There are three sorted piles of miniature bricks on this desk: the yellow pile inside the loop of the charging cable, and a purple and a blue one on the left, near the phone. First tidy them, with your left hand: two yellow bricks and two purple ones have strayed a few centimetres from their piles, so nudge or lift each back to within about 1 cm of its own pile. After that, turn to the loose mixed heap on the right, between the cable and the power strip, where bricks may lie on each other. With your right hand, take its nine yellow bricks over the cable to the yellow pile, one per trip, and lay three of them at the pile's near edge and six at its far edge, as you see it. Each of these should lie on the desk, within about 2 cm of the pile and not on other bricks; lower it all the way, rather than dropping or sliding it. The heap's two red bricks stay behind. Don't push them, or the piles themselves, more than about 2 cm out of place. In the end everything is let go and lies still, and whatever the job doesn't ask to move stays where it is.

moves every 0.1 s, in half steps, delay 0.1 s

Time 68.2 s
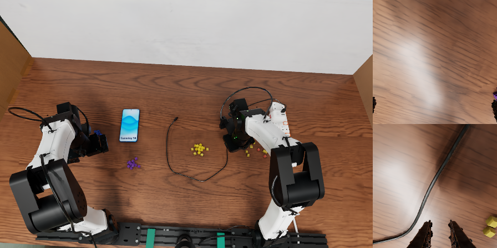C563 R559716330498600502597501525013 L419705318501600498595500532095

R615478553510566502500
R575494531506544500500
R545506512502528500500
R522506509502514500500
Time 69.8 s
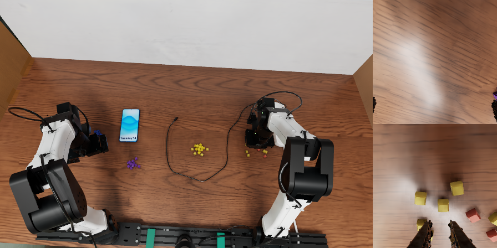C563 R574719332499600500600501495013 L419705318501600498595500532095

R501490512
R500492510
R500494506
R500496502
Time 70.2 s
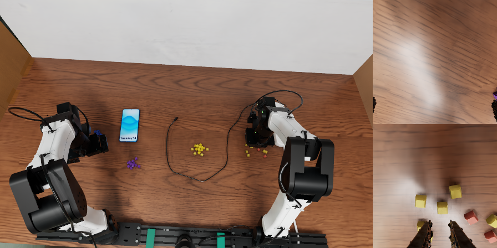C563 R574719333499600502600501495013 L419705318501600498595500532095

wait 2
R502508502498494498500
R504516504498490498500
R504522502496490498500
R504530496494492498500
R504530494492494498500
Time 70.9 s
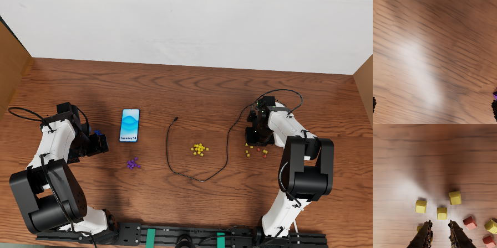C563 R574720335499600503600501497013 L419705318501600498595500532095

R502526492492496498500
R502520492494496498500
R502514494496496498500
R502512494496496498500
